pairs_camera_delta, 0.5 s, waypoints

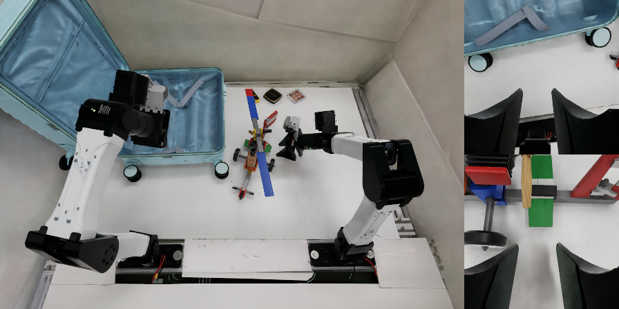R 186 -21 934, -84 3 53, 29 -82 50, 46. L -210 -37 693, 10 -1 99, 98 16 -10, 36. Camera 850, -1 -51 -86

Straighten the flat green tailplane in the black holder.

R: position x=-18 y=+0 z=+15 rotation rx=-0.4 ry=+0.4 rz=-0.2 grip=-1 | L: position x=+0 y=+0 z=+0 rotation rx=+0.0 ry=-0.1 rz=+0.0 grip=+1
